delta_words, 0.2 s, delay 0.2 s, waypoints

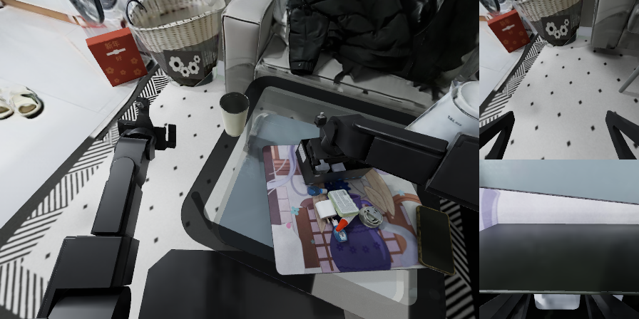R 252 558 309, 0 100 0, 99 0 14, 54. L -247 509 400, -9 54 84, 99 15 1, 99. Base. Camera 581, 1 87 49, 100 -2 0

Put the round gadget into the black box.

R away 1 tipaway 0 open 1 B500500500
